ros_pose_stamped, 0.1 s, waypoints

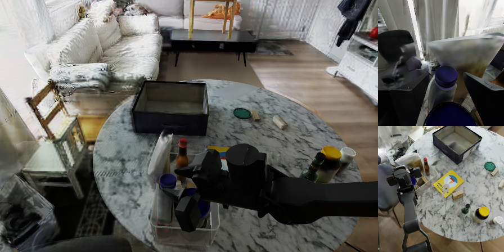R 545 278 192, 85 43 -32, 46 -89 0, 55. Camera 289 462 608, 59 -51 -62, -63 -77 4
pose: {position: {x: 0.5452, y: 0.2781, z: 0.1917}, orientation: {x: -0.788, y: -0.191, z: -0.569, w: 0.136}}
gripper: {position: 0.0550}

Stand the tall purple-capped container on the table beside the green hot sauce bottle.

pose: {position: {x: 0.5588, y: 0.2856, z: 0.1798}, orientation: {x: -0.788, y: -0.189, z: -0.570, w: 0.135}}
gripper: {position: 0.0557}
